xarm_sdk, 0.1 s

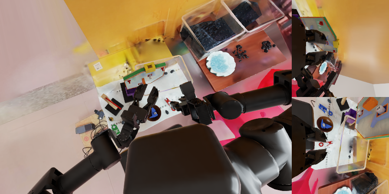R 247 -222 134, 47 -3 -88, -3 -100 1, 29. L 339 -88 295, 65 -75 -10, -74 -66 15, 29. Camera 158 26 900, 24 -13 -96, -45 -89 1
right.set_servo_cartesian([247.3, -222.3, 133.9, 179.0, -27.8, -1.4])
right.set_gripper_position(297)
left.set_servo_cartesian([339.4, -88.0, 295.2, 125.6, -79.6, 5.9])
left.set_gripper_position(300)

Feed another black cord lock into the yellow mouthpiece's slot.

right.set_servo_cartesian([240.6, -214.3, 120.4, 179.0, -26.6, -0.5])
right.set_gripper_position(313)
left.set_servo_cartesian([327.3, -82.2, 265.9, 151.2, -76.2, -20.6])
left.set_gripper_position(313)
